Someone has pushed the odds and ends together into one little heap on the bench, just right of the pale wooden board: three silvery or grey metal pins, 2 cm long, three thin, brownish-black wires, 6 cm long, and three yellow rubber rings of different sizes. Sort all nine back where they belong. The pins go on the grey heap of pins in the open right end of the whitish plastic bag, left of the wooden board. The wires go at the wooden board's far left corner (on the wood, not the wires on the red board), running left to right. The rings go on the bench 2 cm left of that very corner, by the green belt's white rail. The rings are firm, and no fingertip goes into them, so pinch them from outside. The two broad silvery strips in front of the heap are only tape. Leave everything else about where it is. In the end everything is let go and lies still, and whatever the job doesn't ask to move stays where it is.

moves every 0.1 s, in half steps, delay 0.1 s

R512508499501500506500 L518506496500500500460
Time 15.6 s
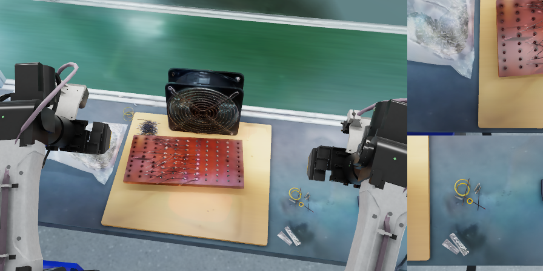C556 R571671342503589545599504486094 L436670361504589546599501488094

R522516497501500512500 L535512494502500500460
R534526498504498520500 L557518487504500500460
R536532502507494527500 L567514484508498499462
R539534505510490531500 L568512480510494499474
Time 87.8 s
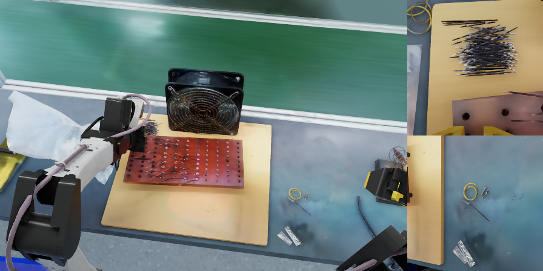C556 R598689340460575553584553489094 L454722398509578562599502483009

L460504571506512497500
L470502548504510498500
L478502549506510497500
L483500557506510497500
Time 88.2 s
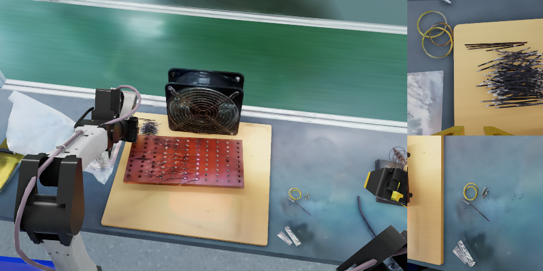C556 R598689340460575553584553489094 L449725408510578562598502482009

L479504561506508497500
L481504543504506498500
L486500534504506498500
L488496534506506497500
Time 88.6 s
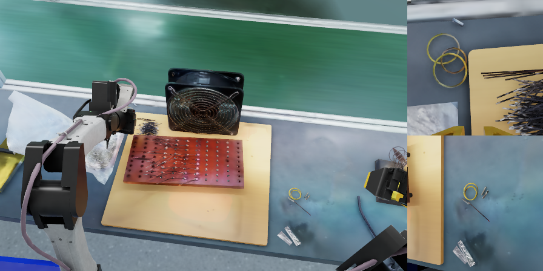C556 R598689340460575553584553489094 L446727416511578562598501480009

L488498532506506497500
L487500526504506498500
L489496524504506498500
L491494521504506498500
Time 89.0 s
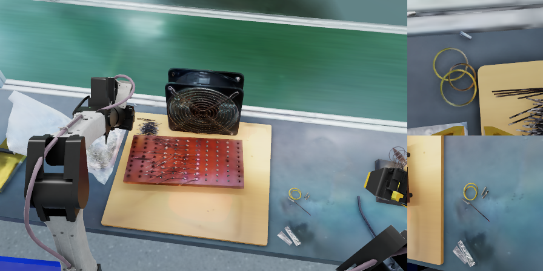C556 R598689340460575553584553489094 L444729420512577562598501480009

L490494519504506498500
L490498517
L490498515
L491496509
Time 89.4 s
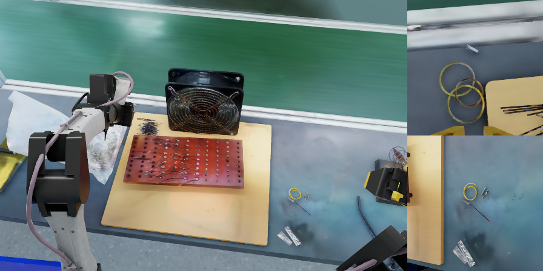C556 R598689340460575553584553489094 L444729423512577563598501479009

L495494505
L496492500
L496494500
L496494500
L496494500
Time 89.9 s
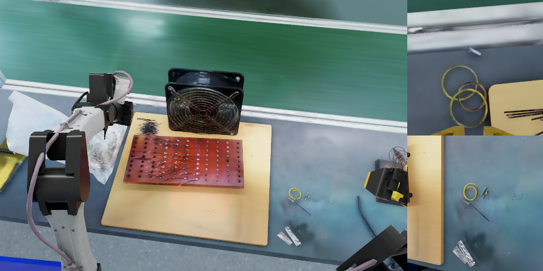C556 R598689340460575553584553489094 L443729424513577563598501479009

L496494500
L498494500
L500494500
L500494500
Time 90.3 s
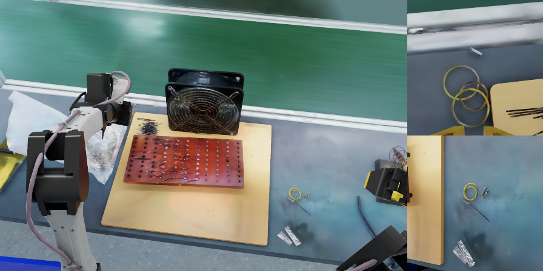C556 R598689340460575553584553489094 L443729424514576563597500477009

L500496502
L498496500
L498496500
L498496500
L500496500
L500496500
L500496500
L500496502
L500498518504498501500
L499498538508498501500
L497510557510498501500
